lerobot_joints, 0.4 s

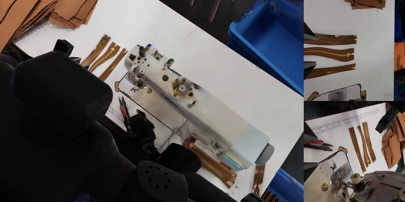R joints -44 -66 110 -138 -37 9 -26, 180 -32 80, 38 73 -57, 89 -45 1, 35. L joints 63 59 -1 -150 54 14 51, 214 239 93, 68 0 -73, 0 -100 0, 36. Camera 49 -217 1093, 21 16 -97, 62 -79 0
{"right_j1.pos": -43.6, "right_j2.pos": -66.2, "right_j3.pos": 109.8, "right_j4.pos": -137.6, "right_j5.pos": -37.1, "right_j6.pos": 9.4, "right_j7.pos": -25.9, "right_grip.pos": 33, "left_j1.pos": 63.0, "left_j2.pos": 59.0, "left_j3.pos": -1.2, "left_j4.pos": -149.8, "left_j5.pos": 54.2, "left_j6.pos": 13.8, "left_j7.pos": 50.7, "left_grip.pos": 33}

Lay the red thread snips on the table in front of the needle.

{"right_j1.pos": -43.2, "right_j2.pos": -66.2, "right_j3.pos": 109.7, "right_j4.pos": -138.1, "right_j5.pos": -36.9, "right_j6.pos": 9.2, "right_j7.pos": -25.8, "right_grip.pos": 35, "left_j1.pos": 63.0, "left_j2.pos": 59.0, "left_j3.pos": -1.2, "left_j4.pos": -149.8, "left_j5.pos": 54.2, "left_j6.pos": 13.8, "left_j7.pos": 50.7, "left_grip.pos": 34}
